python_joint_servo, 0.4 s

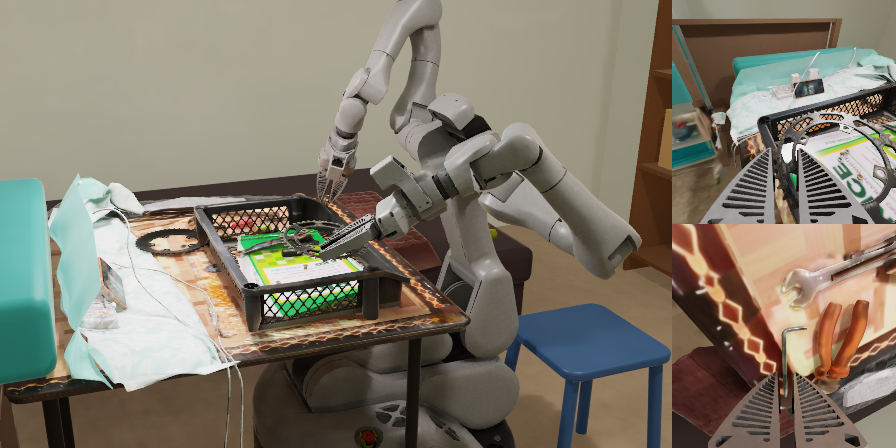R joints 130 -19 -165 -163 111 -58 20, 176 -387 22, 7 -47 -88, 89 -37 27, 17. L joints 118 68 -97 -130 -119 76 10, 421 323 163, 79 -32 -53, -38 -92 -1, 30. Camera 879 1625 720, -32 -88 -34, -94 34 0
right.servo_j([2.277, -0.331, -2.873, -2.843, 1.938, -1.014, 0.340])
right.gripper.move(0.017)
left.servo_j([2.056, 1.184, -1.690, -2.271, -2.072, 1.334, 0.178])
left.gripper.move(0.030)

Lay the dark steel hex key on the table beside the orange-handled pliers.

right.servo_j([2.344, -0.377, -2.849, -2.820, 1.834, -1.081, 0.502])
right.gripper.move(0.023)
left.gripper.move(0.000)
